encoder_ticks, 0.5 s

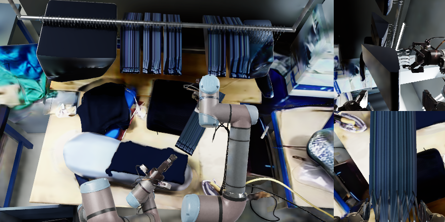R joints 87 -75 43 -71 -97 27, 603 -236 556, 22 -14 -97, 51 86 -1, 81. L joints 19 -74 136 -261 -66 104, 390 -88 412, 66 -69 30, -27 15 95, 88. Camera -10 -1 1738, 44 -3 -90, -1 -100 3
3038,1193,2539,1242,949,2356,81,2267,1206,3592,-922,1300,3229,88

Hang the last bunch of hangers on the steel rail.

3037,1193,2542,1240,950,2355,41,2319,1250,3473,-840,1254,3203,87
